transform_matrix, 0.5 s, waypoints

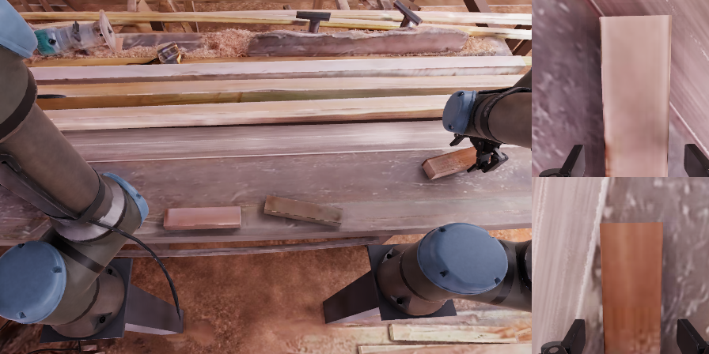R 292 -556 36, 0 0 -100, -97 -23 0, 78. L 293 544 36, 0 1 -100, 79 -61 0, 82. Camera -111 0 757, 45 -5 -89, -6 -100 3
right matrix: 0.228 -0.974 -0.003 0.292 -0.974 -0.228 -0.001 -0.556 0.000 0.003 -1.000 0.036; gripper: 0.078
left matrix: 0.610 0.793 0.001 0.293 0.793 -0.610 0.005 0.544 0.005 -0.002 -1.000 0.036; gripper: 0.082

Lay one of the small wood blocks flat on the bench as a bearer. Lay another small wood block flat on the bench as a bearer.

right matrix: 0.225 -0.974 -0.004 0.291 -0.974 -0.225 0.000 -0.555 -0.001 0.004 -1.000 0.023
left matrix: 0.619 0.785 0.001 0.293 0.785 -0.619 0.006 0.543 0.005 -0.002 -1.000 0.023; gripper: 0.083
